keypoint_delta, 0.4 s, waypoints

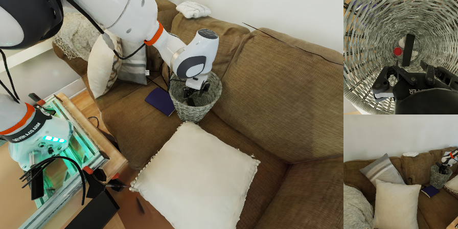R 69 565 420, -8 100 2, 95 7 32, 77. Camera 719, -9 87 49, 99 10 0

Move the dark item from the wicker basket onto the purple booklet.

R501530508499498505492500496
